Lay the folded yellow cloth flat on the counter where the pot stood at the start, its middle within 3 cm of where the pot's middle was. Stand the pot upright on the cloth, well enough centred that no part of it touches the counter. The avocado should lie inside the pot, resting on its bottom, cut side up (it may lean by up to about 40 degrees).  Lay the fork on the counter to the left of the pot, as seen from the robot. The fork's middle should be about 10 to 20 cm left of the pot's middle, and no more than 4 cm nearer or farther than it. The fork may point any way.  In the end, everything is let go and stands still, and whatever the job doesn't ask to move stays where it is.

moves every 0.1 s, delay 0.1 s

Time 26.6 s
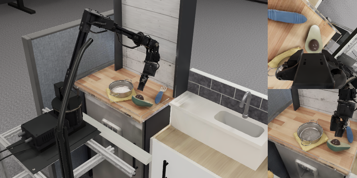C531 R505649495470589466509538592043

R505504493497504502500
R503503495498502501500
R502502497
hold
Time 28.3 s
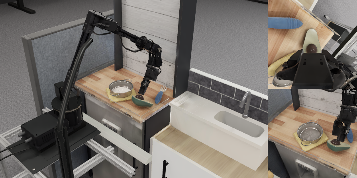C531 R506652492467587464511541590043

R498507498
R497508497
R497508497
R497508497
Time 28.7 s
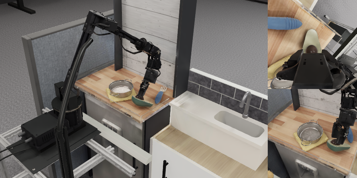C531 R505654492467587464511541590043

R497507497
R499504498500500500460
R500503500500500500460
R499502500500500500471
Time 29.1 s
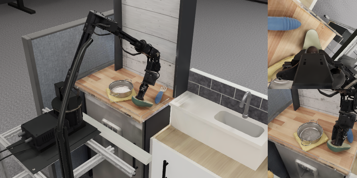C531 R504655491467587464511542590027

R500502500501500500477
R500501501501500499478
R500501500500500500478
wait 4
R501482501
R501462502
R494461506505494500490
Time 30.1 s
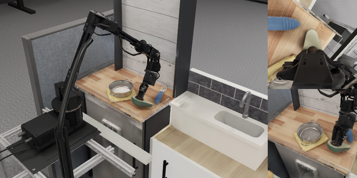C531 R504654490465586463511543589023

R490467513511487499490
R484477517512484501490
R480485519511484502490
R478490521511483502490
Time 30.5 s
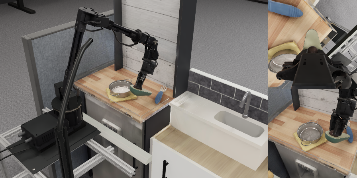C531 R502644493469590468499533594023

R477492521512483501490
R476495520512483501490
R476496520511483501490
R484496513507489501490
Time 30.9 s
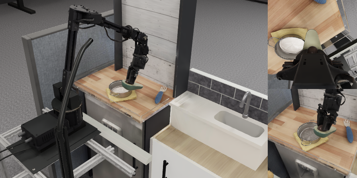C531 R494643500473593476478518596023

R485497512506491501490
R485498512507490501490
R485498512508489501490
R489497509505492501490
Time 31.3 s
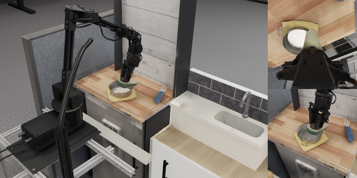C531 R489643505475595482464508593023

R491498507504494501490
R491500507505494501490
R491501507505493501490
R492501506504493501490
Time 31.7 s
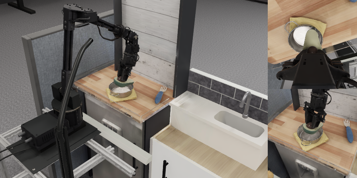C531 R487644507475596485459504591023

R492500506504494500490
R491500506504494500490
R493500505503495501490
R495498504502497501490
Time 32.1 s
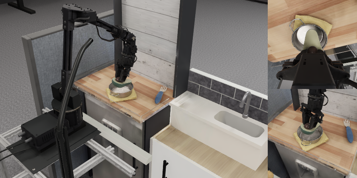C531 R485645509476596488452499588023

R497497502
R497497502
R497497502
R497497502
R498497501
R498498501
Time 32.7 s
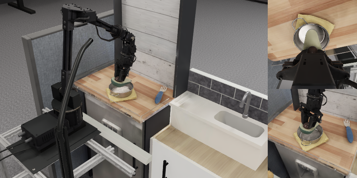C531 R484645509475596488452498587023

hold
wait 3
R500509499
R500516499
R499518499
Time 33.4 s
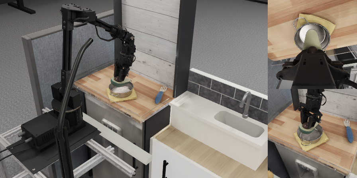C531 R484646510476597489451497587023

R499514499
R499513499
R500512499
R500511500
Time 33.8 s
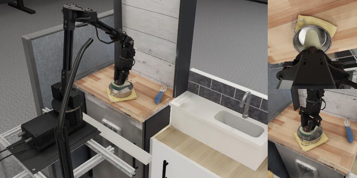C531 R484650510477597490451497587023

R499511499
R500511499
R500511499
R500507500500500500519
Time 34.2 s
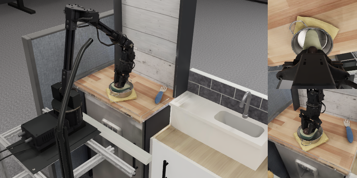C531 R484652510477597490451497587023

R499504499499500500519
R500504499499500500516
R500503500
R500503499
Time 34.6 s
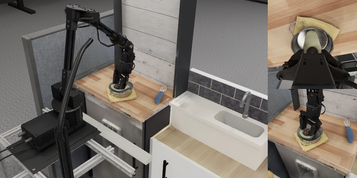C531 R484653510477597490451497587040

R500503499
R501502500
hold
hold
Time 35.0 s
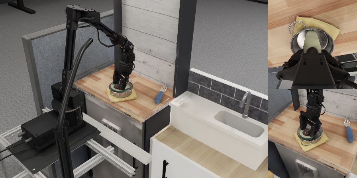C531 R484654510477597490451497587041

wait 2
R502492501
R503485501
R504482500
R505482500
R506479499
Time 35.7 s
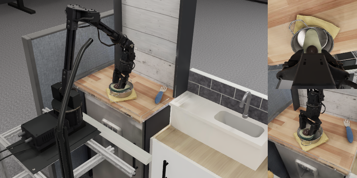C531 R483651510474596488450497587041

R506475500
R519487497503494498500
R532500495504488496500
R532505493503490496500
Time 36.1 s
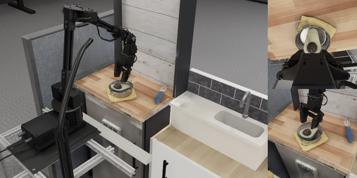C531 R487645510477597489443496582041

R534504492503490496500
R538504491504487496500
R533502493503491496500
R533503491503492496500
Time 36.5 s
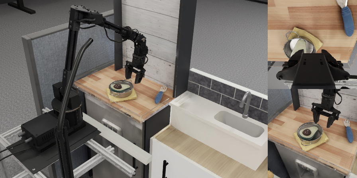C531 R500647507484598492428495570041

R537503491504487495500
R532502492503491496500
R531503491502492496500
R530504492503489496500
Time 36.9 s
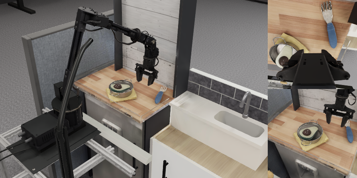C531 R510648506490599494418495557041

R529505493503491497500
R520503493501495498500
R515507495501496498500
R512510496502495498500
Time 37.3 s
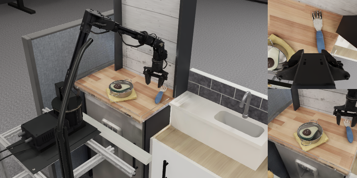C531 R519650504495600497411497545041

R511509496502495498500
R509507496501496498500
R508505497501497498500
R507505498501497499500
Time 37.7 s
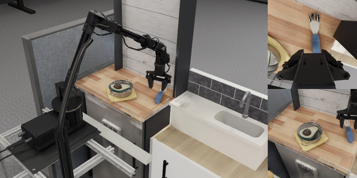C531 R522653504497600498408498539041

R508505497501497499500
R509505497501497498500
R507504497
R505501498
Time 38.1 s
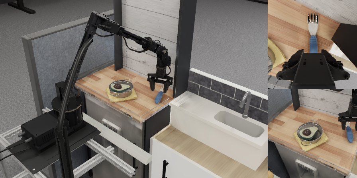C531 R524656503499600498406499534041

R503500498
R503499498
R503499498
R503499498
R503499499
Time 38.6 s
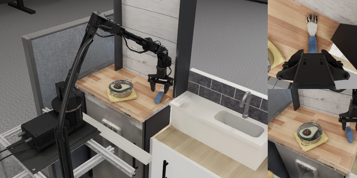C531 R524656503499600498406500534041

hold
hold
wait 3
R499506499
R498510499
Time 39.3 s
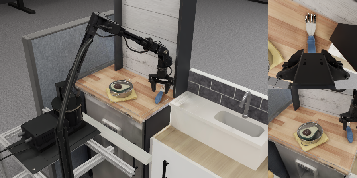C531 R525656503500600499406500535041

R498512498
R498508498
R497509498
R498508499
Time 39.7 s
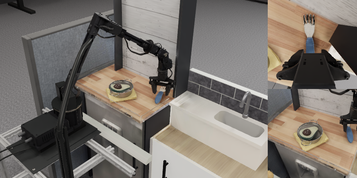C531 R526658503501600499406501535041

R497509499
R497510499
R497509499
R497506499500500501460
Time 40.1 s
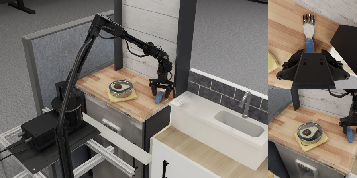C531 R526661503501600499406502534041

R497503499500500501460
R498501499500500501474
R498501499500500501479
R498501500500500501479
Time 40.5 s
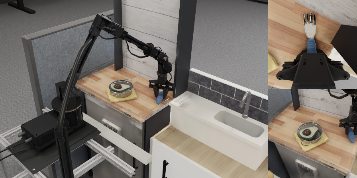C531 R525662503501600499406501534022

R498501500500501501480
R498501500
R498501500
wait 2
R498481498
R496462496
R487452503
R482448513501500497490
